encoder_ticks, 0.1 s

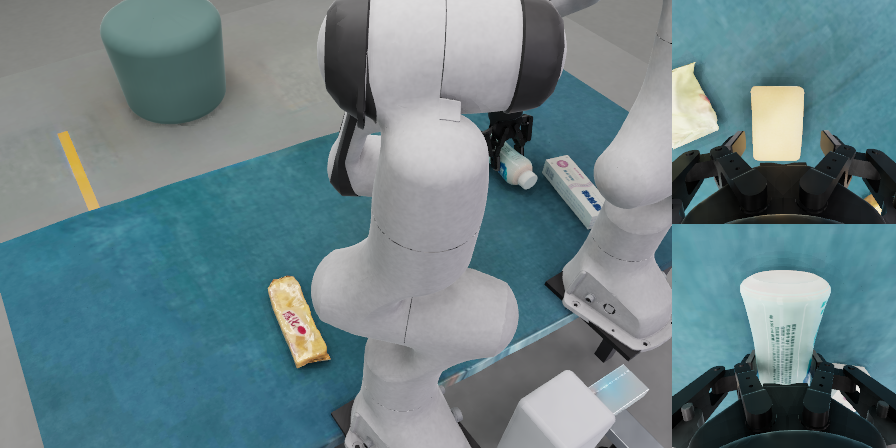R joints -3 11 -8 -147 -2 138 -50, 346 -330 39, -36 1 -93, -8 -100 1, 55. L joints -47 -6 10 -166 4 159 50, 267 41 72, -1 1 -100, -70 71 2, 85. Camera -314 567 955, 57 -37 -74, -54 -84 0
2017,2179,1953,378,2022,3614,1484,55,1515,1975,2158,155,2091,3857,2612,85

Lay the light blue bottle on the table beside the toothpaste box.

2011,2184,1954,382,2029,3620,1461,15,1507,1984,2159,156,2075,3878,2631,85
